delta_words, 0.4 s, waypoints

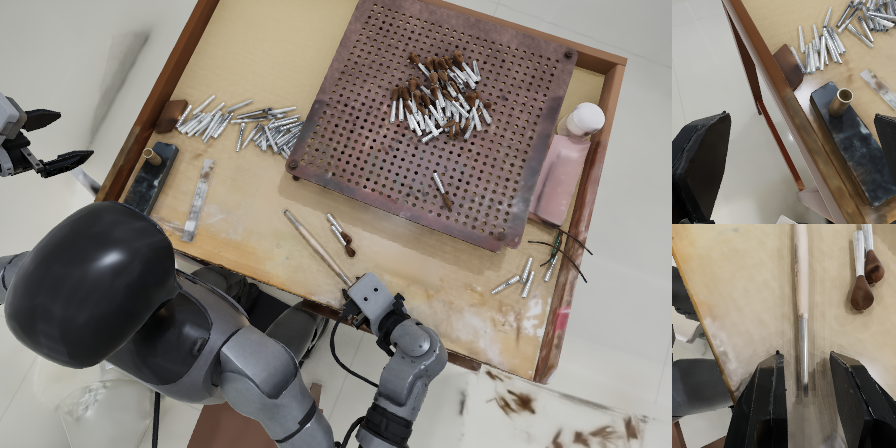R 39 736 59, -51 65 56, 74 0 67, 25. L -396 610 278, 60 57 56, 69 -1 -72, 80. Camera 749, 1 97 22, 100 -1 0

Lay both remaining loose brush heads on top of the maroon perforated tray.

R right 3 up 26 near 4 tipaway 2 tipleft 3 open 3 L right 0
